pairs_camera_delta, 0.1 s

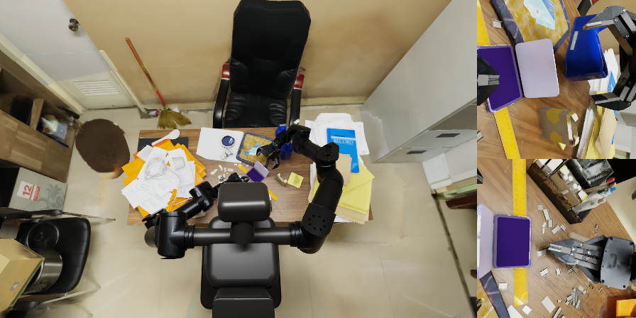R 145 26 1349, -40 68 62, -71 -66 26, 106. L 46 119 1371, 76 -24 60, 50 81 -30, 0. Camera 1388, 0 -35 -94

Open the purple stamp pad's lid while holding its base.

R: position x=+3 y=-8 z=-10 rotation rx=+0.5 ry=+0.0 rz=-0.1 grip=+1 | L: position x=-11 y=-2 z=-24 rotation rx=+0.5 ry=+0.8 rz=-0.3
